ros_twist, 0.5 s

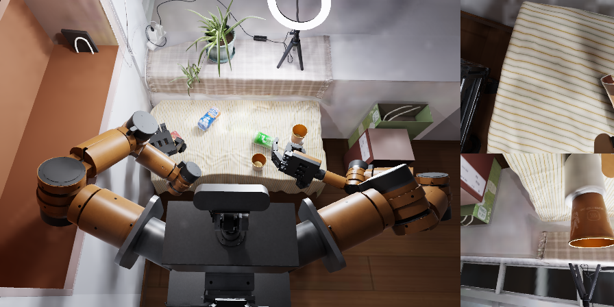R 365 -273 165, 84 -21 -50, -50 -66 -56, 97, tips -93 -63 158, -138 -165 150, -114 -186 148, -37 -90 43, -19 -109 34. L 440 298 60, 11 -18 -98, 49 86 -11, 117, tips -95 58 161, -153 182 143, -128 202 140, -37 91 41, -19 109 33. Camera -221 3 1391, 42 0 -91, 1 -100 1

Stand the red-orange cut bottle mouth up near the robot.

right_twist: {linear: {x: 0.000, y: 0.000, z: 0.000}, angular: {x: 0.00, y: 0.00, z: 0.00}}
right_gripper: {position: 0.097}
right_thumb: {thumb_x: 0.000, thumb_y: 0.000, thumb_z: 0.000}
right_index: {index_x: 0.000, index_y: 0.000, index_z: 0.000}
right_middle: {middle_x: 0.000, middle_y: 0.000, middle_z: 0.000}
right_ring: {ring_x: 0.000, ring_y: 0.000, ring_z: 0.000}
right_little: {little_x: 0.000, little_y: 0.000, little_z: 0.000}
left_twist: {linear: {x: 0.008, y: 0.004, z: -0.037}, angular: {x: 0.00, y: -0.01, z: 0.01}}
left_gripper: {position: 0.091}
left_thumb: {thumb_x: 0.001, thumb_y: 0.011, thumb_z: -0.007}
left_index: {index_x: 0.040, index_y: -0.042, index_z: 0.018}
left_middle: {middle_x: 0.039, middle_y: -0.043, middle_z: 0.019}
left_ring: {ring_x: 0.000, ring_y: 0.000, ring_z: 0.000}
left_little: {little_x: 0.000, little_y: 0.000, little_z: 0.000}
